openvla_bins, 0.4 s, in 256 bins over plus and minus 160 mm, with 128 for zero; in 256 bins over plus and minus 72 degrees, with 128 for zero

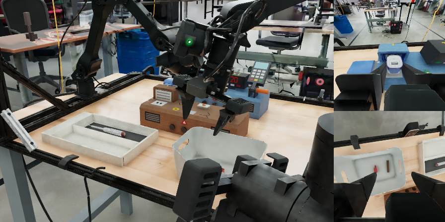R 79 26 715, -25 90 34, -76 -41 51, 79. L 95 -129 1163, 47 19 86, 84 20 -50, 30. Camera 426, -1 -92 -38

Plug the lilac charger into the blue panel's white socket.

128 128 128 128 128 128 255 128 133 130 128 128 128 0
